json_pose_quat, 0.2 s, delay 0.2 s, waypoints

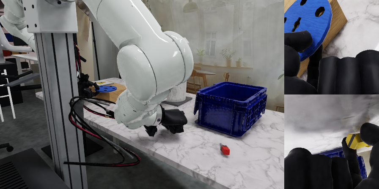R 333 -256 18, 57 45 -69, -61 79 0, 16, tips -10 -144 194, -1 -160 185, -30 -138 94, -13 -136 83, 2 -128 80. L 343 275 69, 96 -29 0, 0 0 -100, 5, tips -23 160 178, -15 160 172, -29 139 86, -18 136 76, 1 130 70. Camera -291 -662 371, 70 65 -29, 68 -73 0
{"right": {"position": [0.333, -0.256, 0.018], "rotation": [0.374, -0.297, 0.869, 0.130], "gripper": 0.016, "thumb": [-0.010, -0.144, 0.194], "index": [-0.001, -0.160, 0.185], "middle": [-0.030, -0.138, 0.094], "ring": [-0.013, -0.136, 0.083], "little": [0.002, -0.128, 0.080]}, "left": {"position": [0.343, 0.275, 0.069], "rotation": [0.422, -0.420, 0.568, -0.567], "gripper": 0.005, "thumb": [-0.023, 0.160, 0.178], "index": [-0.015, 0.160, 0.172], "middle": [-0.029, 0.139, 0.086], "ring": [-0.018, 0.136, 0.076], "little": [0.001, 0.130, 0.070]}}

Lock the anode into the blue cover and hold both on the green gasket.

{"right": {"position": [0.333, -0.256, 0.040], "rotation": [0.373, -0.300, 0.868, 0.132], "gripper": 0.000, "thumb": [-0.011, -0.144, 0.194]}, "left": {"position": [0.341, 0.274, 0.088], "rotation": [0.422, -0.416, 0.569, -0.570], "gripper": 0.000, "thumb": [-0.023, 0.160, 0.179], "index": [-0.015, 0.160, 0.173]}}
